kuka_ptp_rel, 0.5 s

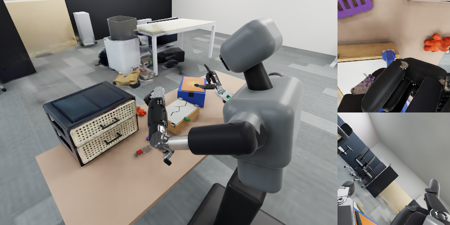R joints -15 -18 -10 -114 25 -8 -23, 392 -279 241, 88 32 35, -4 -69 73, 104, tips 23 -34 158, 11 101 145, -2 34 79, -16 33 80, -26 24 71. L joints -75 20 -37 -71 -36 50 -50, 484 11 122, 17 -22 -96, 98 -3 18, 23, tips -23 26 160, -10 58 148, 2 34 81, 17 33 81, 27 23 72. Camera -56 613 679, 49 -64 -59, -80 -61 0

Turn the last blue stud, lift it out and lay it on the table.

L: PTP_REL {A1 0.06, A2 0.36, A3 -2.46, A4 1.08, A5 4.12, A6 0.56, A7 3.73}
L: GRIP(37.5)
L: SET_thumb({thumb_x 0.1, thumb_y -4.0, thumb_z 1.2})
L: SET_index({index_x -0.1, index_y 2.9, index_z 0.6})
